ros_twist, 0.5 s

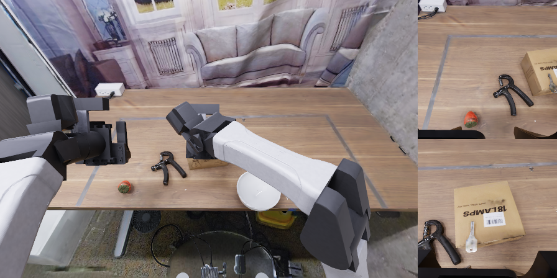R 404 68 155, 70 -3 -71, -4 -100 -1, 44. L 338 305 233, 75 -2 -66, -1 -100 1, 74. Camera 9 45 645, 69 1 -73, 0 -100 -2

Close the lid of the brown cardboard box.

right_twist: {linear: {x: 0.007, y: 0.034, z: -0.011}, angular: {x: -0.01, y: 0.00, z: 0.00}}
right_gripper: {position: 0.045}
left_twist: {linear: {x: 0.000, y: 0.000, z: 0.000}, angular: {x: 0.00, y: 0.00, z: 0.00}}
left_gripper: {position: 0.074}
